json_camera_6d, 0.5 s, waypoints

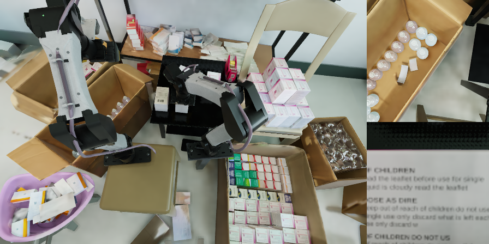R -4 -102 835, -3 14 99, 99 10 1, 54. L -294 -224 611, -6 -7 100, 100 -7 6, 94. Camera 790, 4 -41 -91
{"right": {"position": [-0.004, -0.102, 0.835], "rotation": [0.097, -0.985, 0.139, 0.995, 0.100, 0.013], "gripper": 0.054}, "left": {"position": [-0.294, -0.224, 0.611], "rotation": [-0.065, -0.995, -0.069, 0.996, -0.069, 0.057], "gripper": 0.094}}

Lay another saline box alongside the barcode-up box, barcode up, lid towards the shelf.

{"right": {"position": [-0.003, -0.105, 0.837], "rotation": [0.102, -0.988, 0.119, 0.995, 0.103, 0.008], "gripper": 0.013}, "left": {"position": [-0.293, -0.224, 0.611], "rotation": [-0.065, -0.995, -0.070, 0.996, -0.069, 0.056], "gripper": 0.094}}
